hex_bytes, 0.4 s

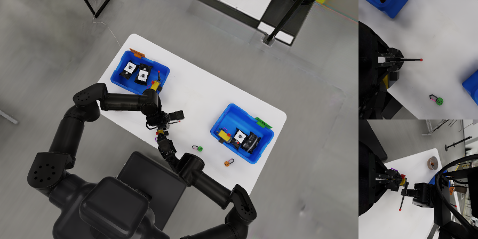R -112 1060 92, -35 70 63, 88 1 48, 0. L -81 1100 167, 12 99 4, 22 1 -98, 13. Camera 1152, 0 98 17, 100 0 0

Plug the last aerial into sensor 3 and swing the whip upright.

800800800800800800FFF8028007D78048E07EAFFF
